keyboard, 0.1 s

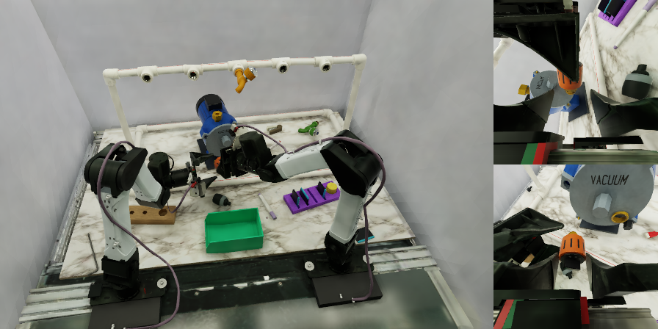R -67 745 761, -62 41 67, 78 20 60, 53. L -121 761 768, 94 5 33, 11 90 -43, 79. Camera 886, 0 70 72, 100 0 0

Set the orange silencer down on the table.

R> x41 L> f1 x1
